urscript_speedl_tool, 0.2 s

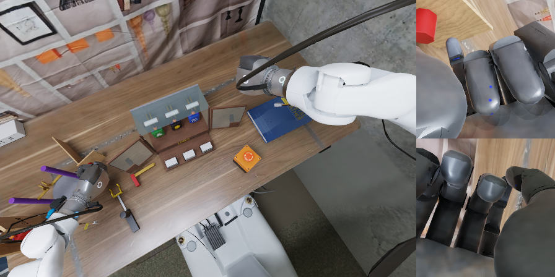R 140 471 350, 37 64 67, 87 0 -48, 0, tips -37 -156 231, -40 -161 231, -11 -127 172, 11 -127 167, 23 -134 139. L -439 707 127, -74 34 58, 62 0 79, 41, tips -75 139 221, -75 192 222, -32 148 128, -13 151 125, 2 166 111. Camera 776, 0 94 33, 100 0 0

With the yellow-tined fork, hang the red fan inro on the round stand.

speedl(in_tool([0.000, 0.000, 0.000, 0.00, 0.00, 0.00]), a=5) # right
rq_move(255) # right
set_thumb([0.000, 0.000, 0.000]) # right
set_index([0.000, 0.000, 0.000]) # right
set_middle([0.000, 0.000, 0.000]) # right
set_ring([0.000, 0.000, 0.000]) # right
set_little([0.000, 0.000, 0.000]) # right
speedl(in_tool([0.004, -0.018, -0.141, -0.09, -0.07, 0.10]), a=5) # left
rq_move(135) # left
set_thumb([0.000, 0.000, 0.000]) # left
set_index([0.000, 0.000, 0.000]) # left
set_middle([0.000, 0.000, 0.000]) # left
set_ring([0.000, 0.000, 0.000]) # left
set_little([0.000, 0.000, 0.000]) # left
